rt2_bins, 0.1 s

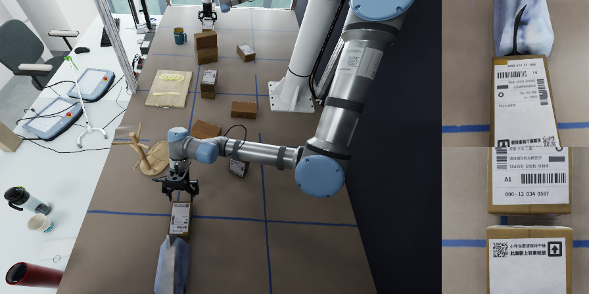R 566 -756 57, 0 0 -100, -100 1 0, 88. L 576 757 79, 0 48 -88, 100 -1 0, 87. Camera 408 1111 1003, 1 -57 -82, -100 -3 1

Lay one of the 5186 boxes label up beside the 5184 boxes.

0 128 128 129 128 128 128 0 128 128 128 128 128 128 0
